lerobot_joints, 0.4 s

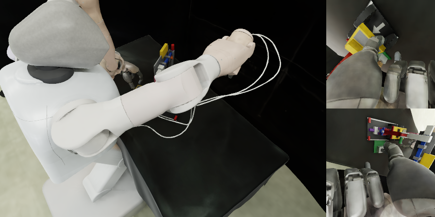R joints 115 -18 -47 41 -58 51 22, 566 -163 271, -49 13 -86, -87 -9 48, 57, tips -53 -64 202, -50 -132 201, -22 -78 97, -3 -80 91, 16 -85 80. L joints 128 -18 -79 123 -12 -51 -15, 365 164 77, -1 -28 -96, 86 49 -15, 44, tips -47 71 197, -46 126 198, -25 78 97, -3 80 93, 15 86 83. Camera -18 -594 950, 36 49 -79, 80 -61 -1
{"right_j1.pos": 114.9, "right_j2.pos": -17.5, "right_j3.pos": -46.7, "right_j4.pos": 40.6, "right_j5.pos": -57.5, "right_j6.pos": 51.4, "right_j7.pos": 21.9, "right_grip.pos": 60, "right_thumb_x.pos": -53.0, "right_thumb_y.pos": -63.8, "right_thumb_z.pos": 201.6, "right_index_x.pos": -49.6, "right_index_y.pos": -131.9, "right_index_z.pos": 200.9, "right_middle_x.pos": -21.8, "right_middle_y.pos": -78.3, "right_middle_z.pos": 97.3, "right_ring_x.pos": -2.6, "right_ring_y.pos": -79.6, "right_ring_z.pos": 90.7, "right_little_x.pos": 15.7, "right_little_y.pos": -85.5, "right_little_z.pos": 80.2, "left_j1.pos": 127.6, "left_j2.pos": -17.9, "left_j3.pos": -79.1, "left_j4.pos": 123.1, "left_j5.pos": -12.3, "left_j6.pos": -51.0, "left_j7.pos": -14.8, "left_grip.pos": 45, "left_thumb_x.pos": -47.3, "left_thumb_y.pos": 71.2, "left_thumb_z.pos": 197.4, "left_index_x.pos": -46.2, "left_index_y.pos": 125.9, "left_index_z.pos": 198.2, "left_middle_x.pos": -24.6, "left_middle_y.pos": 78.4, "left_middle_z.pos": 97.5, "left_ring_x.pos": -2.9, "left_ring_y.pos": 80.1, "left_ring_z.pos": 93.4, "left_little_x.pos": 15.0, "left_little_y.pos": 85.5, "left_little_z.pos": 82.9}

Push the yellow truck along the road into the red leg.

{"right_j1.pos": 114.9, "right_j2.pos": -17.5, "right_j3.pos": -46.7, "right_j4.pos": 40.6, "right_j5.pos": -57.5, "right_j6.pos": 51.4, "right_j7.pos": 21.9, "right_grip.pos": 62, "right_thumb_x.pos": -52.9, "right_thumb_y.pos": -63.9, "right_thumb_z.pos": 201.6, "right_index_x.pos": -49.3, "right_index_y.pos": -131.3, "right_index_z.pos": 200.8, "right_middle_x.pos": -21.8, "right_middle_y.pos": -78.3, "right_middle_z.pos": 97.3, "right_ring_x.pos": -2.6, "right_ring_y.pos": -79.6, "right_ring_z.pos": 90.7, "right_little_x.pos": 15.7, "right_little_y.pos": -85.5, "right_little_z.pos": 80.2, "left_j1.pos": 126.2, "left_j2.pos": -17.5, "left_j3.pos": -75.0, "left_j4.pos": 120.8, "left_j5.pos": -13.6, "left_j6.pos": -49.5, "left_j7.pos": -19.3, "left_grip.pos": 44, "left_thumb_x.pos": -47.3, "left_thumb_y.pos": 71.2, "left_thumb_z.pos": 197.4, "left_index_x.pos": -46.2, "left_index_y.pos": 126.0, "left_index_z.pos": 198.2, "left_middle_x.pos": -24.7, "left_middle_y.pos": 78.4, "left_middle_z.pos": 97.4, "left_ring_x.pos": -2.9, "left_ring_y.pos": 80.1, "left_ring_z.pos": 93.4, "left_little_x.pos": 15.0, "left_little_y.pos": 85.5, "left_little_z.pos": 82.9}
